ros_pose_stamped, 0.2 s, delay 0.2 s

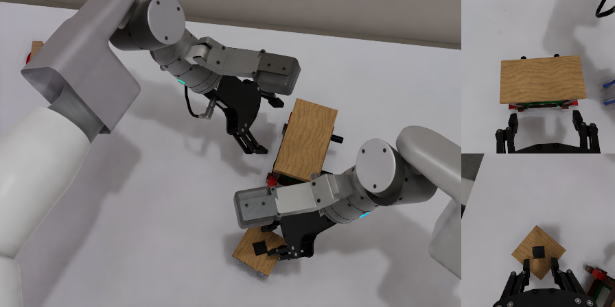R 381 5 107, -21 46 -86, 92 39 -2, 28. L 544 36 133, -10 -63 -77, -99 17 -1, 72. Camera 188 36 993, 33 5 -94, 16 -99 0
right_pose: {position: {x: 0.3808, y: 0.0053, z: 0.1069}, orientation: {x: -0.536, y: -0.803, z: -0.136, w: 0.223}}
right_gripper: {position: 0.0281}
left_pose: {position: {x: 0.5444, y: 0.0363, z: 0.1335}, orientation: {x: 0.605, y: -0.720, z: 0.222, w: 0.258}}
left_gripper: {position: 0.0720}

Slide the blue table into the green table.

right_pose: {position: {x: 0.3784, y: -0.0074, z: 0.1302}, orientation: {x: -0.615, y: -0.695, z: -0.179, w: 0.328}}
right_gripper: {position: 0.0294}
left_pose: {position: {x: 0.5473, y: 0.0403, z: 0.1317}, orientation: {x: 0.611, y: -0.716, z: 0.221, w: 0.255}}
left_gripper: {position: 0.0721}
